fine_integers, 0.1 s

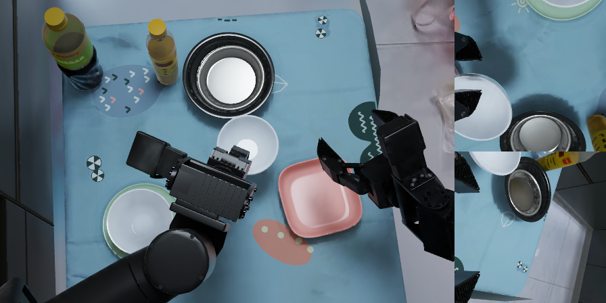R 448 -185 150, 73 30 -62, 40 -92 3, 60. L 404 -10 108, 31 -16 -94, 82 -45 35, 3. Camera 163 23 1158, 25 -2 -97, -9 -100 0
44783,-18527,15023,-26329,-5737,-12954,5964,40447,-990,10809,24255,14472,2650,302

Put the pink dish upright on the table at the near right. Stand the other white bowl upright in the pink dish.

45702,-19579,15482,-26120,-5841,-13148,6656,39171,-2901,10691,24669,13642,2481,0
